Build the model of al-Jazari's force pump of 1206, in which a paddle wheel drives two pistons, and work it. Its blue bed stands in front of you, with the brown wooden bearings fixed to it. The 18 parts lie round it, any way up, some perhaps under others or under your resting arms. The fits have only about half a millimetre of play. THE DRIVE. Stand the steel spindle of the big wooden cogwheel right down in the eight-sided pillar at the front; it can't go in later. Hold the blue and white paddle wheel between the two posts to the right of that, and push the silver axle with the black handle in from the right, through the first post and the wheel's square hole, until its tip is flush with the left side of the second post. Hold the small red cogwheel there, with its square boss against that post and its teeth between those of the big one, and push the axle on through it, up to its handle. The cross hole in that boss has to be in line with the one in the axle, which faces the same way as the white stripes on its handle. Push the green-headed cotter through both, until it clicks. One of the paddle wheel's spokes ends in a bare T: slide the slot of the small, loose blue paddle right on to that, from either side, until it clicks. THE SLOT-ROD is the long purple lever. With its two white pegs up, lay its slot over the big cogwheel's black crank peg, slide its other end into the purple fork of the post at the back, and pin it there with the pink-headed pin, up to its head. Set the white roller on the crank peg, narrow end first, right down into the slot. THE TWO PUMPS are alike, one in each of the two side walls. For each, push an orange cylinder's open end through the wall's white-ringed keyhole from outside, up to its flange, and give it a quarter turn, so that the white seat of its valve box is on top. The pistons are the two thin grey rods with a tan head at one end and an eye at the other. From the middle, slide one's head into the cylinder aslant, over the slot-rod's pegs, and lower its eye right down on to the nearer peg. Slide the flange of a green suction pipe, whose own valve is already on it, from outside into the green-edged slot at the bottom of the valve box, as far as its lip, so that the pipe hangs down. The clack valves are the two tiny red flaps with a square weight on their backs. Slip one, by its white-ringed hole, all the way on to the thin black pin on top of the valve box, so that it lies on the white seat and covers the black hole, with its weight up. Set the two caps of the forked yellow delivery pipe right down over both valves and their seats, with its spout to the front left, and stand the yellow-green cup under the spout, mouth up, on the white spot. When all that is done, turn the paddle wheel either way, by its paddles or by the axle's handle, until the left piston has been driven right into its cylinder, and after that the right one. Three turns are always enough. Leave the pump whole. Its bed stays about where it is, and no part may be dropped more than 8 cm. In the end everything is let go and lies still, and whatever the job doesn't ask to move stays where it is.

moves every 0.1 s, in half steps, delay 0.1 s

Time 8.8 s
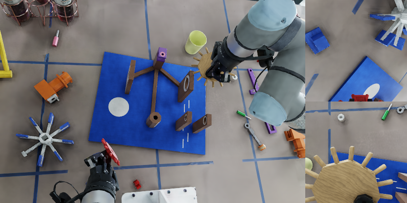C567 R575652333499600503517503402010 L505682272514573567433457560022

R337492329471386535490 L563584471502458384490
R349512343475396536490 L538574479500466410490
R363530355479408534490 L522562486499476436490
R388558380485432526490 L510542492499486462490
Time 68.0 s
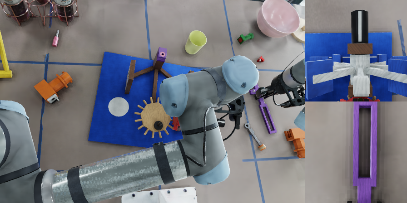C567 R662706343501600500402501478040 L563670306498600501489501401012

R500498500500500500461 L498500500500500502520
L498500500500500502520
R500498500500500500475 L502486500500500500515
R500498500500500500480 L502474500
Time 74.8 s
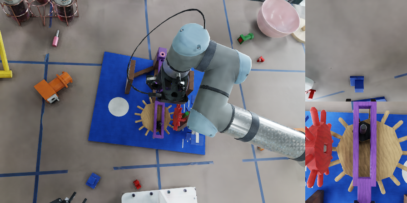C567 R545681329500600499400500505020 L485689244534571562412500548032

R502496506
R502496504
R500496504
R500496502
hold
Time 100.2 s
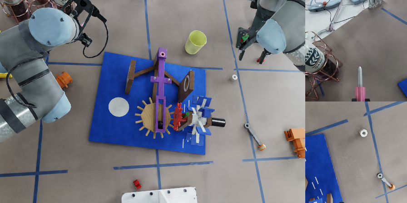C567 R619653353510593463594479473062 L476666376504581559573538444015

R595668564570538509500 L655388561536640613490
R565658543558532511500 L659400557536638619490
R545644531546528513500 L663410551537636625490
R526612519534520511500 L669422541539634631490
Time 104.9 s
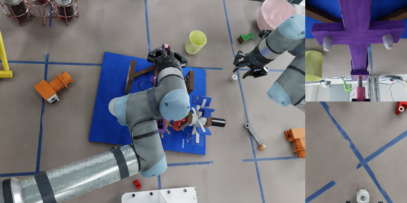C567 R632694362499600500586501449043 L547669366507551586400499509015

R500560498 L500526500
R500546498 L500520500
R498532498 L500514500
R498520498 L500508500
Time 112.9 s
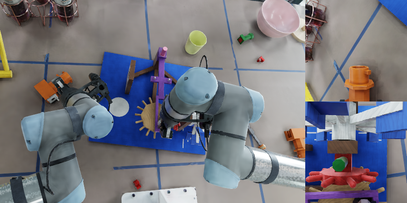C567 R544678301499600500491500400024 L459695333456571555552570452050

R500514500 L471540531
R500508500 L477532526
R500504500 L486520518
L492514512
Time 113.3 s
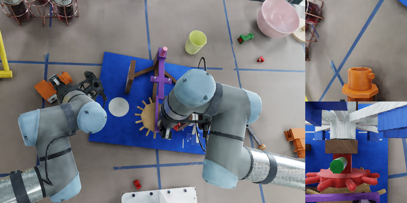C567 R544679301499600500492500400024 L456700337456571555552570452050

L496508508
L498504506
L498502504
hold
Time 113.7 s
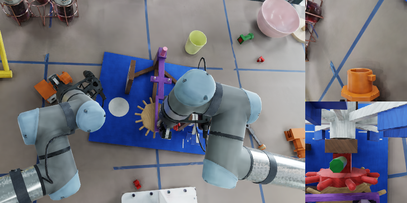C567 R544679301499600500492500400024 L456700337456571555552570452050

hold
hold
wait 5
R502502500500500498520 L500500500500500500460
R502502500500500498520 L500500500500500500460
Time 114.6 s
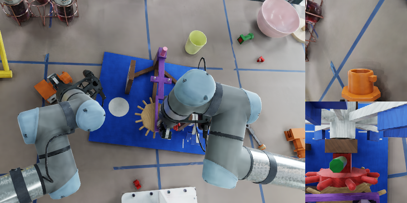C567 R544679301499600500492500400024 L455701338456571555552570452050

R504502500500500498520 L500500500500500500460
R504502500500500498520
R502488500500500498513 L500500500500500500460
R500474500 L500500500500500500461
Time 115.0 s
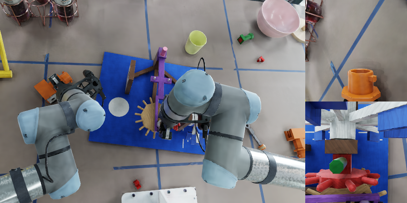C567 R544680301499600500491500400044 L455701338456571555552570452039

R500442500 L500488500500500500461
R498412500 L500478500500500500461
R512378502 L504448500500504500490
R528352503 L504424500498508500490
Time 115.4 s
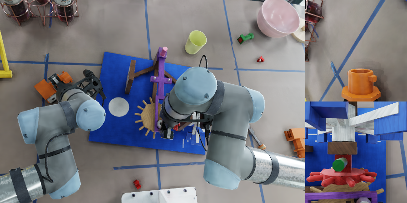C567 R545673300500600500492500400043 L456699338456571555552570451039

R556354503500496502500 L526404507494526500490
R580366504498494500500 L550392511490542500490
R620388504496474498500 L594404524488568502490
R654410507492456494500 L633418535488590502490
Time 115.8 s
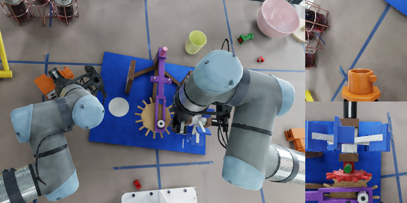C567 R552657301500600500494500400043 L460688339463573558546569443039

R682432508488438494500 L665442541494602506490
R702448510484426492500 L687460544498608506490
R714464510482418494500 L687472538504598508490
R722474510480414496500 L679480528508584508490
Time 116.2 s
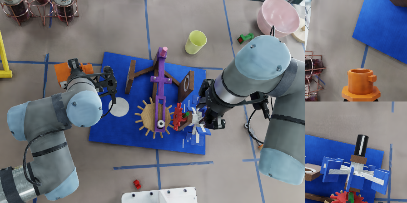C567 R571650302504600496516495401043 L477682343485574565521567429039

R726486511478412500500 L652486515510564506490
R728492511476412502500 L628490507508546504490
R728500511476414506500 L592494502506530502490
R726506509476414508500 L566496499504518502490
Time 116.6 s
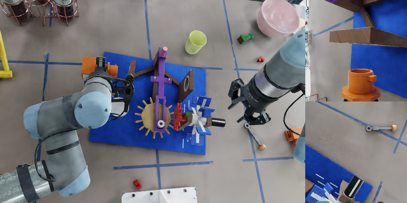C567 R598648303508599489550486414043 L496680345503572569498569428039

R724510509476416512500 L542498499502510502490
R724514509474416513500 L524500498502506500490
R724520507474418517500 L514500498
R722524506476418520500 L508500498
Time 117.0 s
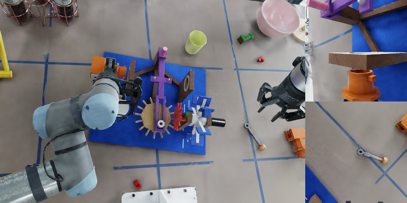C567 R629650305510598480580480443043 L502679345506571570493570429039

R722530504476420524500 L504500498
R720534502477422528500
R720544498479424530500
R718554496479426532500
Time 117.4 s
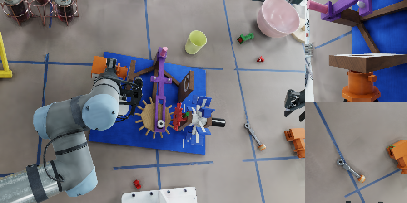C567 R652654305509596474594483471043 L502679345507571570493570429039

R704564490483432532500
R690574486485440532500
R666590477490456524500
R647604471494472516500
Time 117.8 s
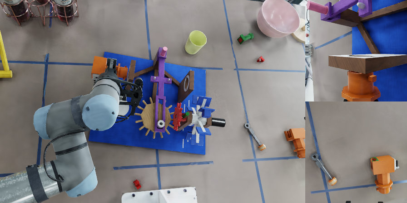C567 R677661304505595469600495500043 L502679345507571570493571429039

R611608466496484510500
R583610464498492504500
R553592467
R531574473
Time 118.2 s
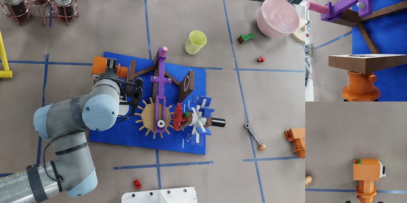C567 R692674301503594467600500509043 L502679345507571570493571429039

R516548482
R508528490
R504514494
R502506498
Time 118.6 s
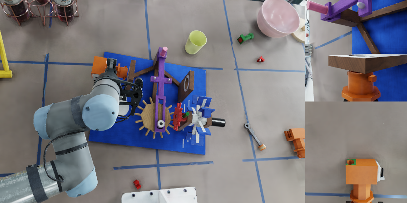C567 R695681298503594467600500510043 L502679345507571570493571429039

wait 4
L504500500
L510500500
L514500500500502498490
L518500500
L520500498
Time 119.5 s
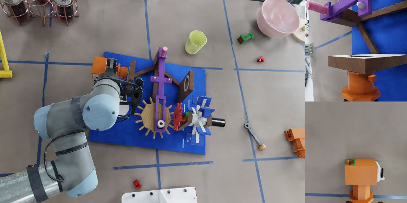C567 R695682298503594467600500510043 L503680345507571570493570429039

L522500498
L520500498
L520500498
L516500498
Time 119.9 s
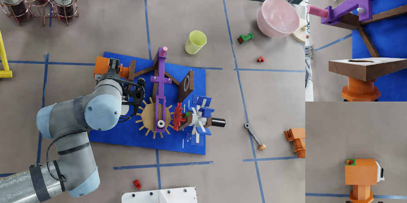C567 R695682298503594467600500510043 L505680345508571570493571429039

L512500498
L508500498
L506500498
L504500498
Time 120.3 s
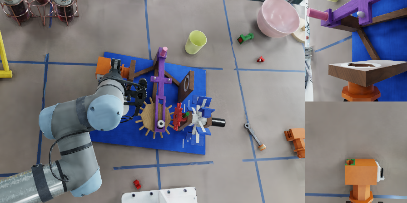C567 R695682298503594467600500510043 L506680345508571570493571429039

hold
hold
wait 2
R500514496500500500515 L508500498
R500526490500500500515 L514500498
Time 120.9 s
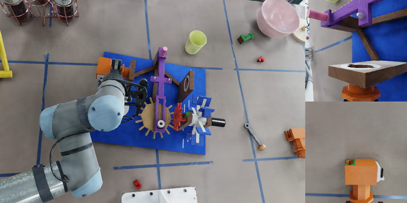C567 R695682298503594467600500510043 L506680345508571570493571430039

R500552482500500500515 L522500496
R503576472500500500515 L528500497
R505586470 L526500499
R505588468 L522500498
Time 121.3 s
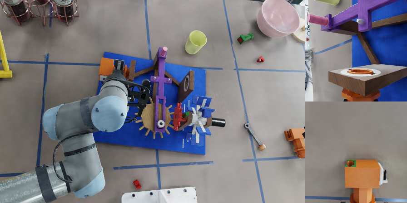C567 R694687297503594467600500510058 L509679345508571570493571430039

R505580470 L514500500
R505570474 L508500500
R504556478 L504500500496498500490
R504544484 L502500500492498502490
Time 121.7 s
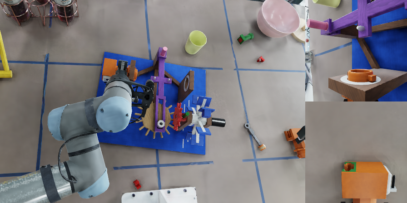C567 R695696293503594467600500510058 L511679344508571570493570429039

R502530488 L500500500484500502490
R502520494 L500500500478500502490
R502512496 L500498498472500501490
R502508498 L500498498468500501490
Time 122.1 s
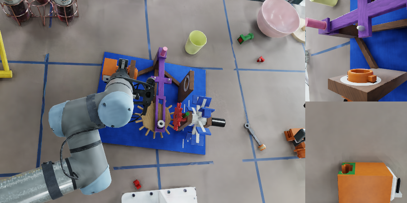C567 R695700292503594467600500510058 L511680345507575565493566425039

R500504498 L500498498466500503490
R500504498 L500498498464500503490
L500498498464500503490
L500498498462500503490
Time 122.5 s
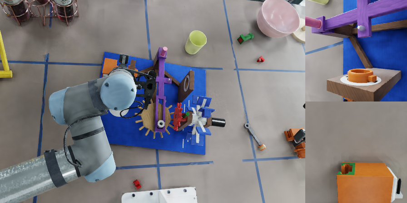C567 R695701291503594467600500510058 L511680345506583555492556417039

L500498498462500503490
L500498500462500503490
L500498500462500503490
L500498500462500503490
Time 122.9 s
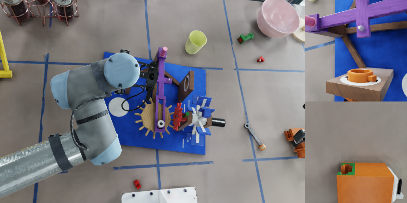C567 R695701291503594467600500510058 L511680344505592540491540409039

L500498500462500503490
L500498498460500503490
L500498498460500503490
L500498498458500503490
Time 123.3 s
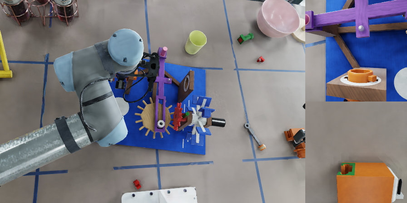C567 R695701291503594467600500510058 L511680344503596527491527404039

L500498500458500503490
L500498500458500503490
L500498500458500503490
L500498498458500503490
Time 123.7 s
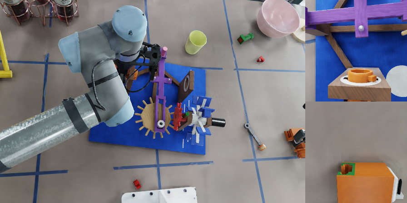C567 R695701291503594467600500510058 L511680344501600507490508401039

L500498498458500501490
L500498498458500501490
L500498498460500501490
L500498500460500503490
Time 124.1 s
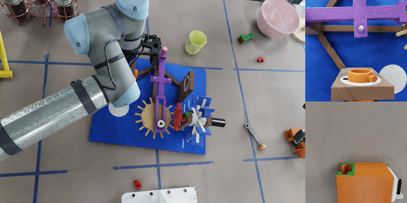C567 R695701291503594467600500510058 L511680344500600492490492401039

L500498500462500503490
L500498500464498503490
L500498500466498503490
L500498500466498501490
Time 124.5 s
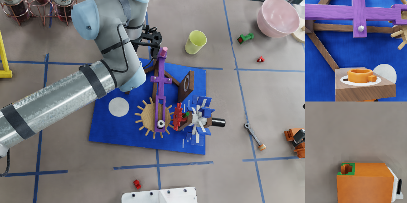C567 R695701291503594467600500510058 L511680344499597477491477403039

L500498500468500501490
L500498500468500501490
L500498500470500501490
L500498500472500501490
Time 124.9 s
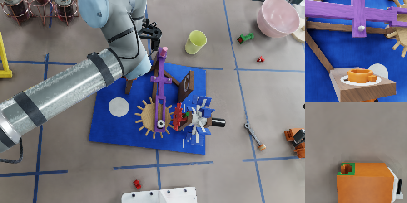C567 R695701291503594467600500510058 L511680344498592462491462408039

L500498500474500501490
L500498500474500501490
L500498500476498502490
L500498500476498502490
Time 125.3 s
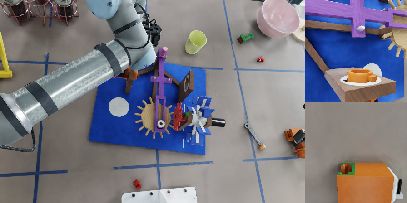C567 R695701291503594467600500510058 L511680344497588453491453412039

L500498500478498502490
L500498500478500502490
L500498500480500502490
L500498500480500502490
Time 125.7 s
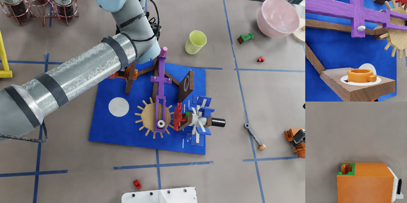C567 R695701291503594467600500510058 L511680344496583444492444417039

L500498500482500502490
L500498500482500502490
L500498500482498502490
L500498500484498502490
